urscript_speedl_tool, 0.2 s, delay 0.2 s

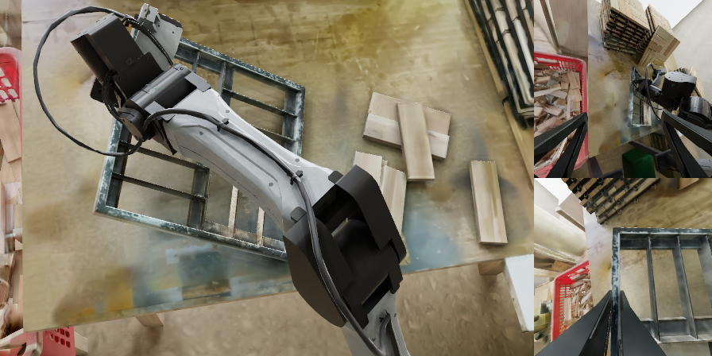R -142 689 440, -26 72 64, 90 42 -10, 11. L -314 499 271, 32 62 72, 87 -50 4, 98. Camera 852, 8 92 39, 100 -8 0

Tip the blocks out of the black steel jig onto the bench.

speedl(in_tool([-0.094, -0.031, 0.055, -0.16, -0.02, -0.25]), a=5) # right
rq_move(255) # right
speedl(in_tool([0.000, 0.000, 0.000, 0.00, 0.00, 0.00]), a=5) # left
rq_move(0) # left
